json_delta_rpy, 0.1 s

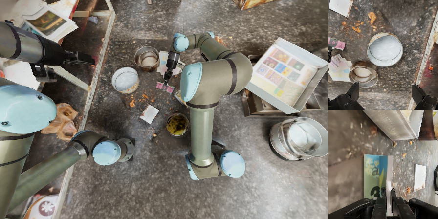R 512 44 44, -69 27 -67, -63 25 74, 9. L 373 366 428, 48 -1 -88, 1 100 -1, 88. Camera 79 -13 783, 28 7 -96, 7 -100 -5

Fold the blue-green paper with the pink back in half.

{"right": {"position": {"x": 0.9, "y": 0.0, "z": -0.2}, "rotation": {"roll": -0.1, "pitch": 0.1, "yaw": 0.0}, "grip": 0.22}}
